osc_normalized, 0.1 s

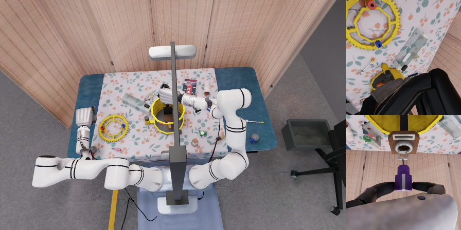R 441 21 365, 74 4 -67, -6 100 0, 27, tips -8 97 120, -22 119 148, -26 82 95, -39 82 75, -57 86 66. L 382 439 260, 50 -44 -75, 86 11 51, 0, tips 11 98 104, 37 111 135, 39 81 90, 54 82 79, 65 87 60. Camera -183 14 1245, 48 -2 -88, -6 -100 -2

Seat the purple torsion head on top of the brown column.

[-0.012, -0.001, -0.010, 0.000, 0.000, 0.000, 0.66, 0.000, 0.000, 0.000, 0.000, 0.000, 0.000, 0.000, 0.000, 0.000, 0.000, 0.000, 0.000, 0.000, 0.000, 0.000, 0.000, 0.000, 0.000, 0.000, 0.000, 0.000, 1.00, 0.000, 0.000, 0.000, 0.000, 0.000, 0.000, 0.000, 0.000, 0.000, 0.000, 0.000, 0.000, 0.000, 0.000, 0.000]
